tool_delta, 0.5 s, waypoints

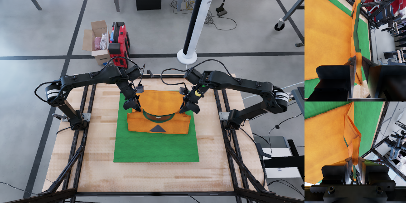R 145 724 285, -57 66 -49, -4 -61 -79, 12. L -74 725 296, 48 67 -56, -3 -63 -77, 12. Camera 931, -1 91 42, 100 1 0

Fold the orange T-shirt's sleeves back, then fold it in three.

R504466506492499507488 L497466504492502494488
